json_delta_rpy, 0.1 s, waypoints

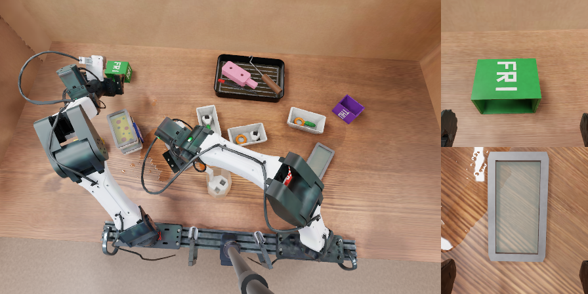R 254 154 91, 27 21 -94, 62 -79 0, 89. L 527 456 103, 87 -6 -49, -5 -100 2, 94. Camera -19 39 858, 37 1 -93, 6 -100 1

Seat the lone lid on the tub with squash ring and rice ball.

{"right": {"position": {"x": 0.0, "y": 0.0, "z": 0.1}, "rotation": {"roll": 0.0, "pitch": 0.1, "yaw": -0.3}, "grip": 0.95}, "left": {"position": {"x": 13.9, "y": 8.0, "z": 3.2}, "rotation": {"roll": 1.3, "pitch": -0.9, "yaw": 1.6}, "grip": 1.00}}
